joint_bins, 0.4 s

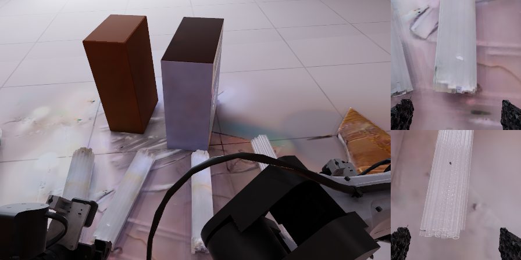R joints -84 52 31 -70 -38 -79, 116 -311 85, 62 8 -78, -5 -99 -14, 77. L joints -21 32 19 -35 6 6, 191 128 79, 58 -33 -74, -50 -87 0, 73. Camera -99 -4 585, 71 -20 -67, -29 -96 -2

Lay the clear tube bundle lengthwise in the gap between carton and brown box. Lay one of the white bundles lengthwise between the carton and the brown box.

128 127 127 129 127 128 205 127 129 128 129 128 128 197
